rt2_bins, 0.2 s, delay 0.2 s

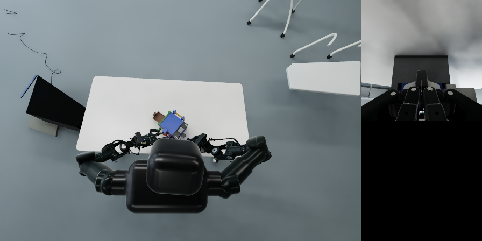R 274 -109 68, 44 56 -70, -79 61 0, 3. L 291 51 119, 37 -90 -24, -92 -38 0, 29. Camera 10 -45 1283, 31 0 -95, 2 -100 1

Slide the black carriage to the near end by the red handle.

0 128 128 128 128 128 128 246 131 132 128 128 128 128 171
